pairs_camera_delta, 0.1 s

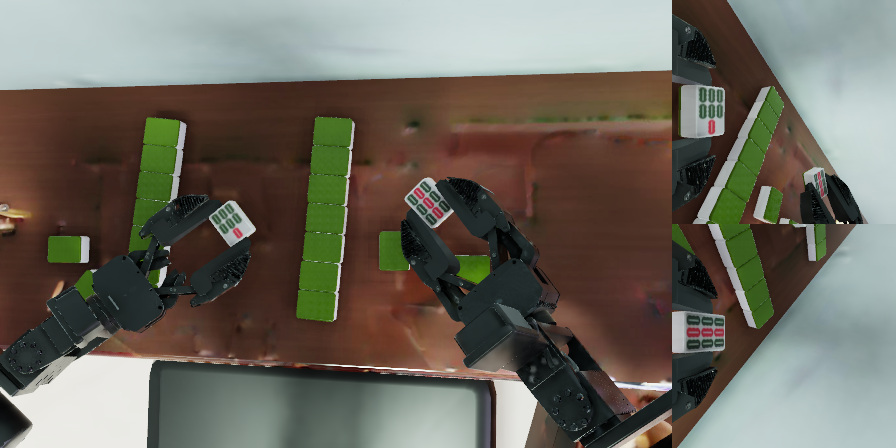R 102 -21 637, -47 -71 52, 65 -68 -34, 34. L -127 2 705, 77 -57 29, 61 79 -4, 45. Camera 715, -18 -4 -98

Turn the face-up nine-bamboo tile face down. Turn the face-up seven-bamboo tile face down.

R: position x=-13 y=+30 z=-4 rotation rx=+3.3 ry=+6.5 rz=-5.5 grip=-11 | L: position x=+0 y=+4 z=-12 rotation rx=+3.9 ry=-6.0 rz=-5.5 grip=-11
